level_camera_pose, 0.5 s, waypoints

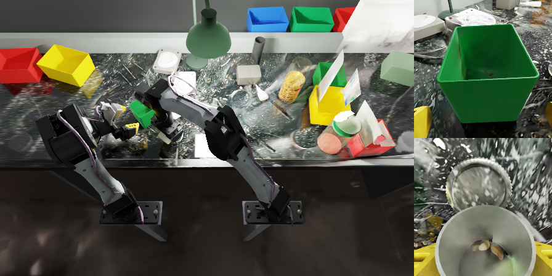R -148 821 465, -2 100 -2, 75 0 -66, 58. L -307 820 537, 73 29 62, 64 1 -77, 94. Camera 890, 0 88 48, 100 0 0
R463705366498600498575500434058 L423705384573529562564501423094

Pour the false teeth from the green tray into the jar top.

R460708364488598484576499436017
